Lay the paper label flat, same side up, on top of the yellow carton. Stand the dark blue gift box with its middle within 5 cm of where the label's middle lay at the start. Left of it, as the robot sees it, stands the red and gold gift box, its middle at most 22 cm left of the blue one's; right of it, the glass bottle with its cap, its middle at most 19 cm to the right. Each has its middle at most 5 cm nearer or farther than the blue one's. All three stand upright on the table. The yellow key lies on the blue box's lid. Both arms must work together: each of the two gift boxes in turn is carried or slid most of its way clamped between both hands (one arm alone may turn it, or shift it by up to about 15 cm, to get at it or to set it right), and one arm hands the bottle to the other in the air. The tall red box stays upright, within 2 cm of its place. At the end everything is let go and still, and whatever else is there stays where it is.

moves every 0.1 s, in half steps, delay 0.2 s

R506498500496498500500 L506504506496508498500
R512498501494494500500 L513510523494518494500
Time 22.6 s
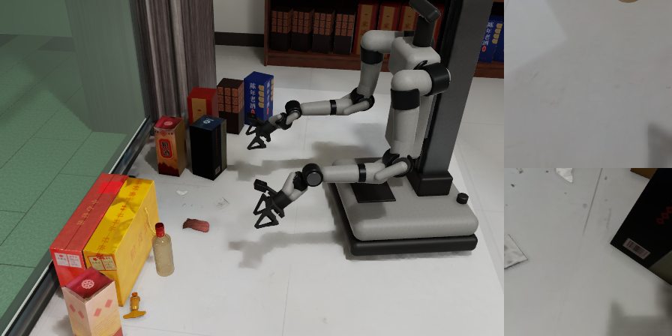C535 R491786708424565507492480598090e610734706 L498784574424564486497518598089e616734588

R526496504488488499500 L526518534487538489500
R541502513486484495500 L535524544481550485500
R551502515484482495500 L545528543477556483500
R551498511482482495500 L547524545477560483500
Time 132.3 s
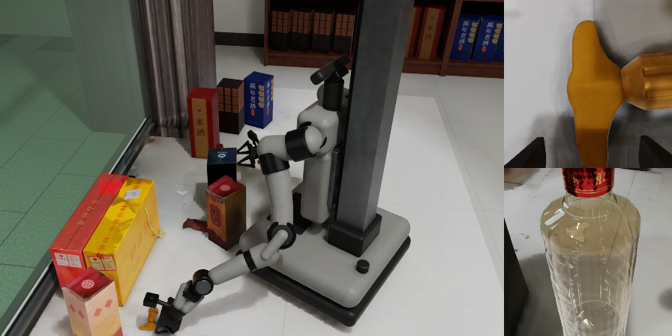C535 R479812714405529491491500600090e585760661 L417847514440580509513499599044e517764535

L516516485495502494495
L516514485495502494490
L518514484497500492490
L519516483497500492490
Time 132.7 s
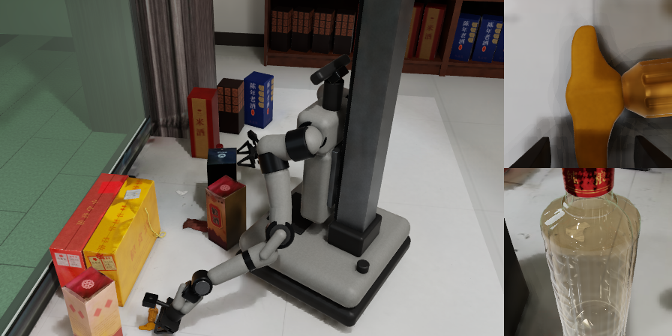C535 R479812714405529491491500600090e585760661 L416847514440579509513499599036e516763536

L518516484495500494490
L518516484497500492490
L518514484497500492490
L518514484495500494491
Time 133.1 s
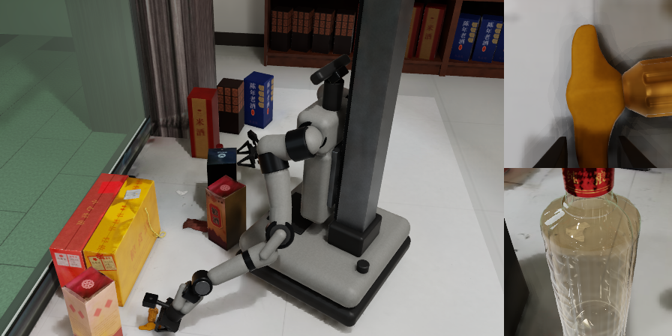C535 R479812714405529491491500600090e585760661 L416847514440579509513499599019e516763536

L518514484495500494492
L519516483497500492495
L519516483497500492495
L519514485497500492505
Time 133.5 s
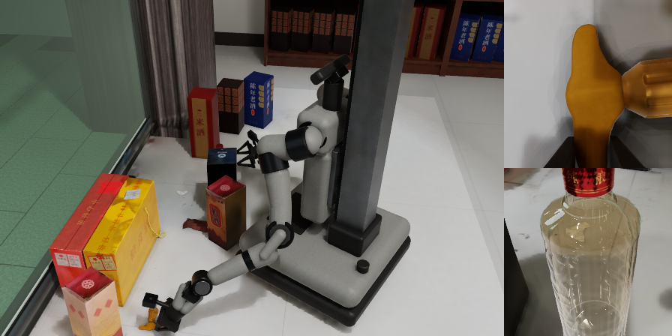C535 R479812714405529491491500600090e585760661 L416847514440579509513499599016e516763535

L518514484495500494500
L518514484495500494500
L521516484497500492500
L521516484497500492500
L521516484497500492500
L522510483497500492500
L522504483497500492500
L523486487495500494500
L523472485496500495500
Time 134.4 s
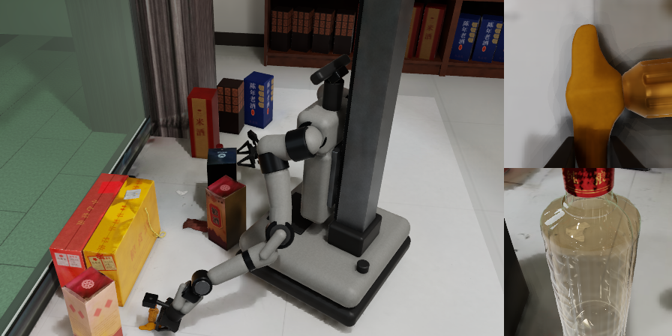C535 R479812714405529491491500600090e585760661 L417847514440580509514500599016e517763535

L531466484
L542470486498500494500
L540486487500500493500
L535500490500498493500
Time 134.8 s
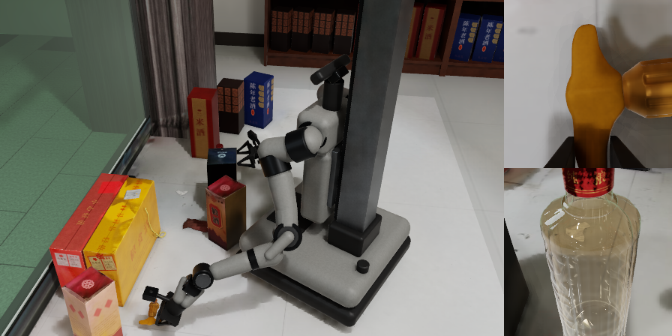C535 R479812714405529491491500600090e585760661 L418838513440580508515502599016e523764533

L524506495
L518510494
L514512492
L514512492
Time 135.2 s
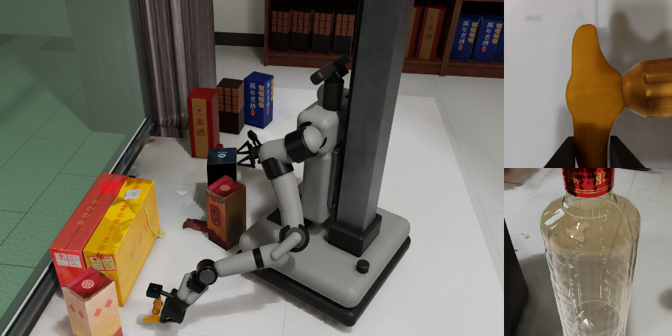C535 R479812714405529491491500600090e585760661 L422835512441581508514501599016e527764531

L514512492
L514512492
L514512492
L511510494
L506506495
L503504498
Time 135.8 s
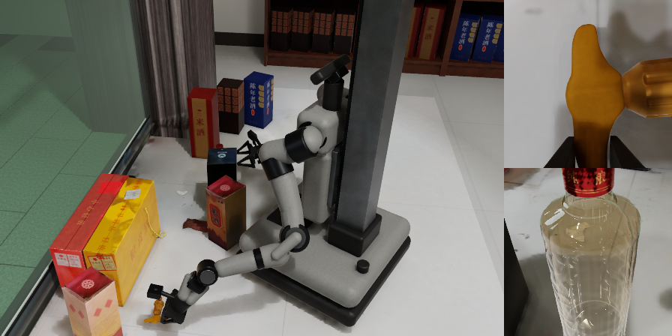C535 R479812714405529491491500600090e585760661 L423836512442581507514501599016e528764531

L503504498
L502504499
L503504498
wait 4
L500488507500504500500
L499472516502506499500
L497450552506520498500
L493436583509532498500
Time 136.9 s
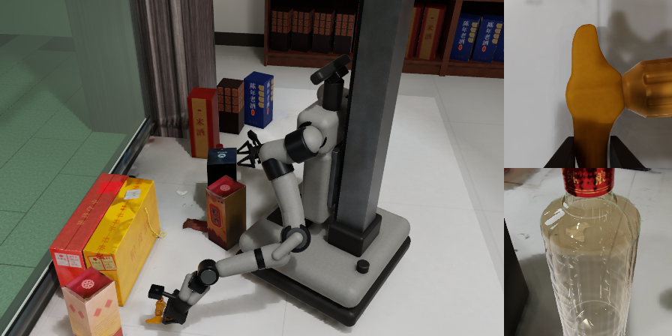C535 R479812714405529491491500600090e585760661 L424834512444582508515501599016e529763530

L493436606510540497500
L498444615511544494500
L499448624512548493500
L497452631512550493500
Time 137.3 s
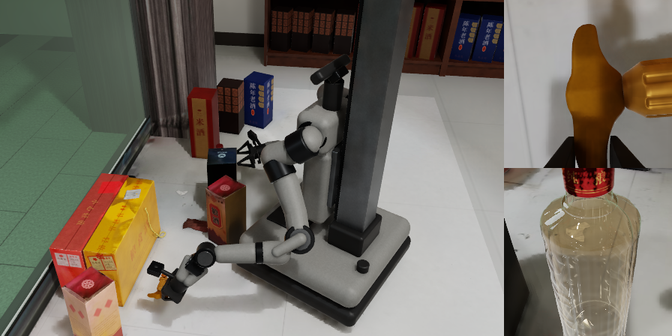C535 R479812714405529491491500600090e585760661 L423823529448582524535494593016e530761525

L499452627511546494500
L500450628510544497500
L497442631511542501500
L499442630511540501500
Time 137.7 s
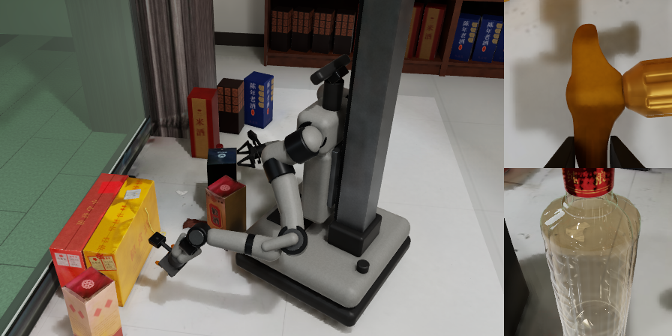C535 R479812714405529491491500600090e585760661 L424812557466581548565484574016e523756520

L503442629511538504500
L505440628511536504500
L506440626510532507500
L508438625510530510500e448498525
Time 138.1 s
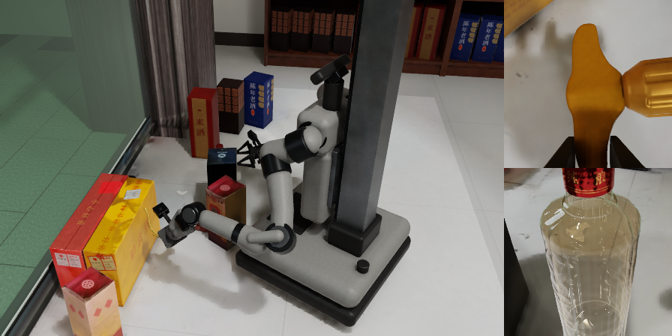C535 R479812714405529491491500600090e585760661 L426802583479577561582480553016e513753520

L511436625510526510500
L508436622509524511500
L512436624508522514500
L515436622508522514500
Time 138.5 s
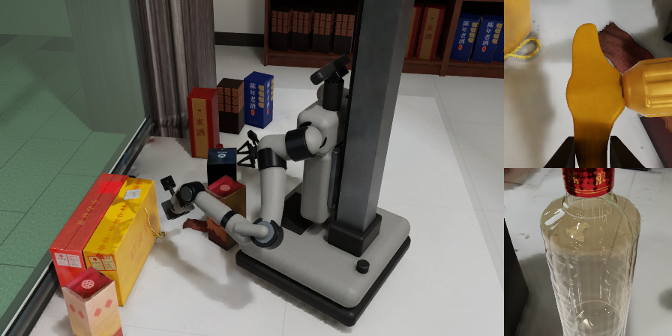C535 R479812714405529491491500600090e585760661 L430791608490572569592480534016e503752525

L525436622504522512500
L527436618503520513500
L536434619499520516500
L543438616495518514500
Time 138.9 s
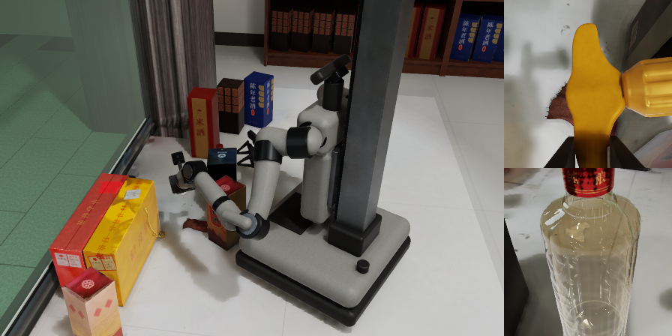C535 R479812714405529491491500600090e585760661 L436781632496569572597486519016e493750534

L556440609493516513500
L557444600490514513500
L557464587489512511500e459472574
L552476581490512510500e466474574
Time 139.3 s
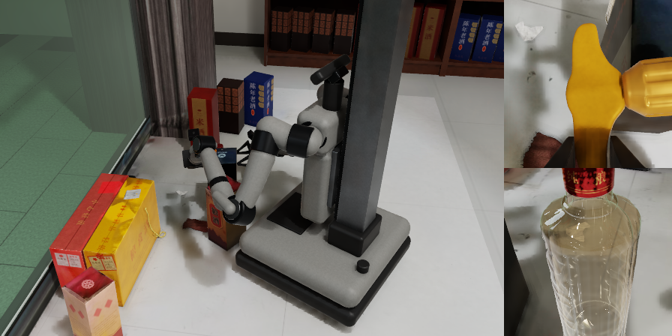C535 R479812714405529491491500600090e585760661 L447773650500573568599492509016e485747546

L540504562490508507500
L534522554493506508500
L520536533496504505500
L512538519
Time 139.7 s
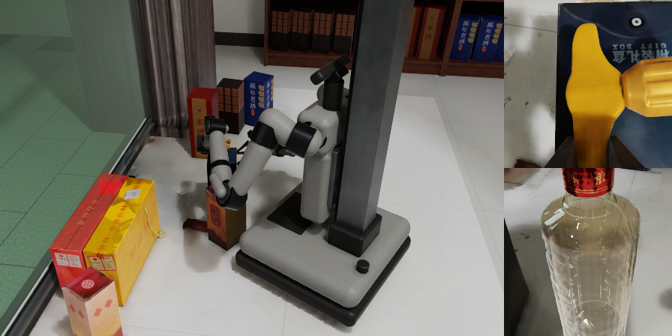C535 R480812714405529491491500600090e585760661 L459772666500579561600499501016e480744559

L500528510
L498524504e497498500
L501512504e494496499
L503506500
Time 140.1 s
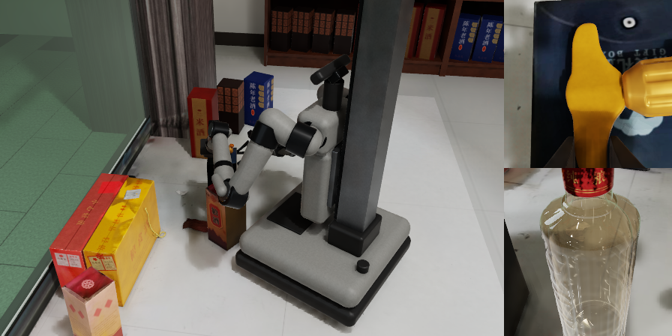C535 R480812714405529491491500600090e585760661 L460778668500579561600499500016e481745561

L496498501
L496498501
L496498501
L496498501
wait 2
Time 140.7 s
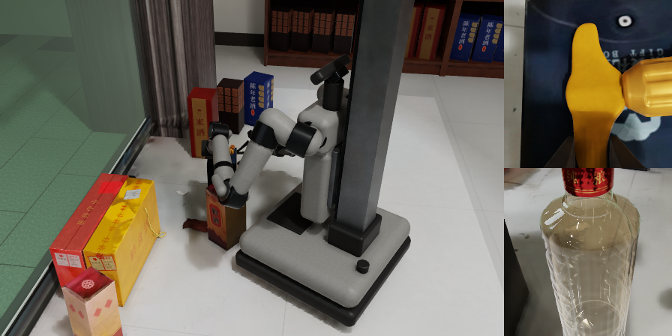C535 R480812714405529491491500600090e585760661 L461779668501579561600499500016e481744561

hold
hold
hold
L500502500498500501523
L500502500498500501523
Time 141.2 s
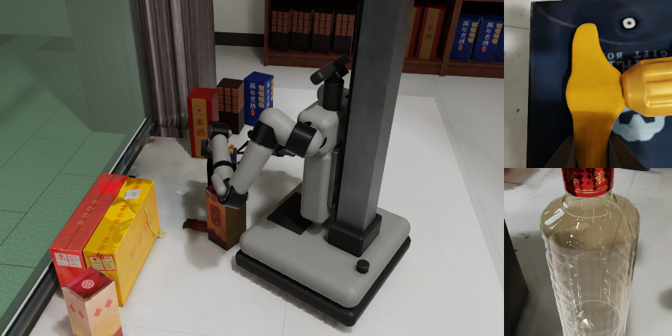C535 R480812714405529491491500600090e585760661 L460779668500579561600499500016e480744561

L500504500500500500515
L503506500
L502506499
L502504499
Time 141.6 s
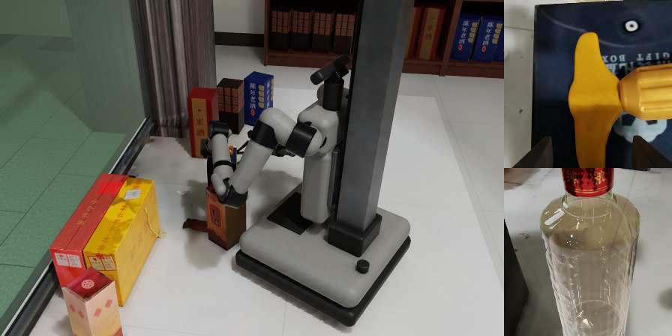C535 R480812714405529491491500600090e585760661 L460778669500579561600500500038e480744561

L502504499
L502506499
L502504499
L502504499
L502506499
L501496494
L501488489
L503470478497500500507
L501454472498500501507
L500444467500500500516
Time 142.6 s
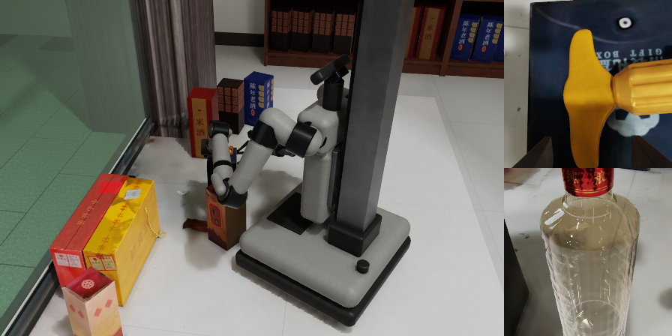C535 R480812714405529491491500600090e585760661 L461776667500579561600499500040e479743560

L500440464500500500513
L501448469499500498518e481474479
L505458476499502498511e481472482
L495472481498500501510
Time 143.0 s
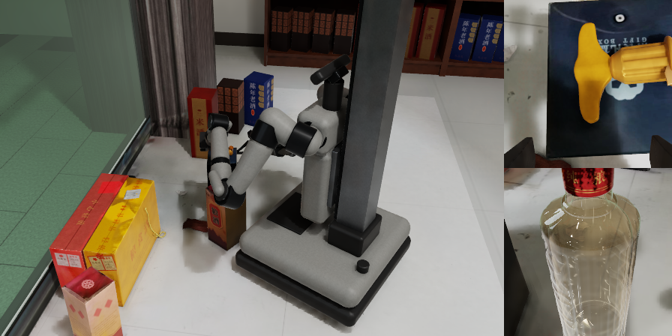C535 R480812714405529491491500600090e585760661 L461763661501579561600499500060e477740556

L495482486498500501505
L502496493
L502498496
hold
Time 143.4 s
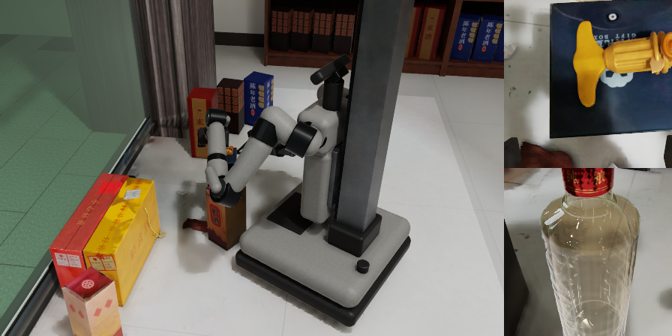C535 R480812714405529491491500600090e585760661 L460759658500579561600500500069e475737555

hold
L503502498
L503502498
hold
hold
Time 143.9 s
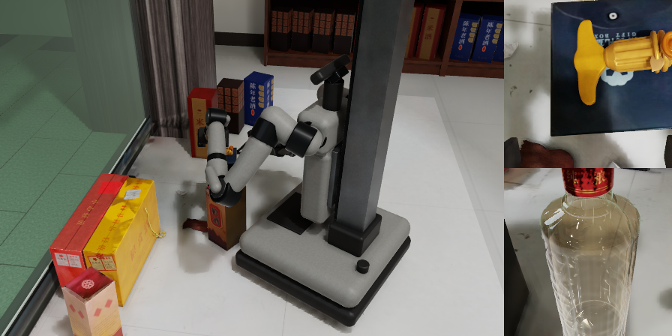C535 R480812714405529491491500600090e585760661 L460759658500580561600500500069e475737554

hold
hold
hold
hold
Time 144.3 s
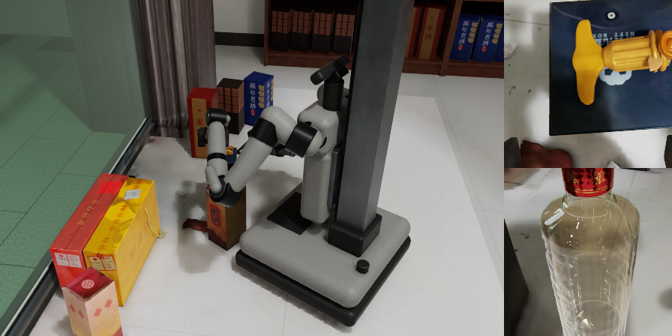C535 R480812714405529491491500600090e585760661 L461759658501580561600500500069e475737554

hold
hold
hold
hold
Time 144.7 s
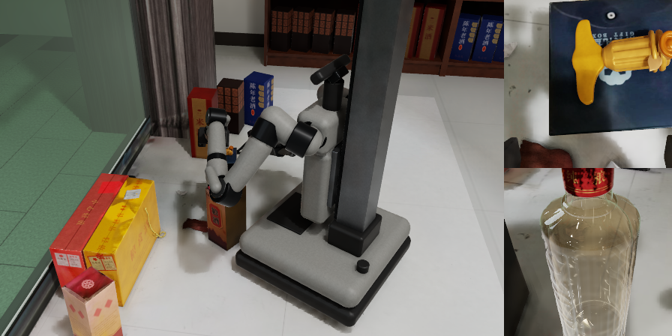C535 R480812714405529491491500600090e585760661 L461759658501580561600500500069e475737554

hold
hold
hold
hold
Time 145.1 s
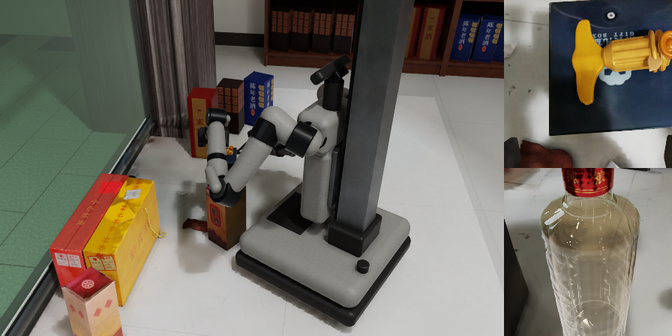C535 R480812714405529491491500600090e585760661 L461759658501580561600500500069e475737554

done
